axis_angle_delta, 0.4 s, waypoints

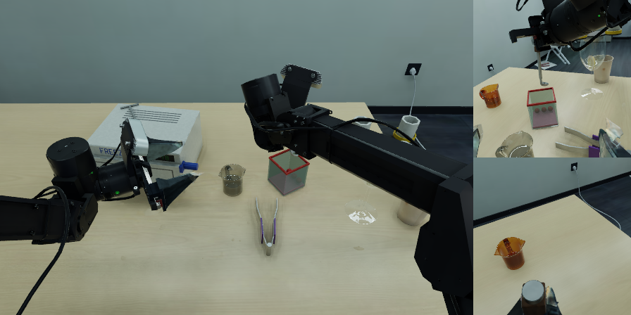R 561 -106 220, 84 -42 -34, -47 -88 -5, 12. L 428 125 204, 42 -91 0, -90 -42 -11, 84. Camera -34 30 605, 76 0 -65, -1 -100 0

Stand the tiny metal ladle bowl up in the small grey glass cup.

right position: -0.1 0.2 0.1; rotation: 0.21 -0.10 0.97 0.8; gripper: 0.0
left position: 0.7 0.8 -0.1; rotation: -0.68 0.43 -0.59 8.7; gripper: 8.5
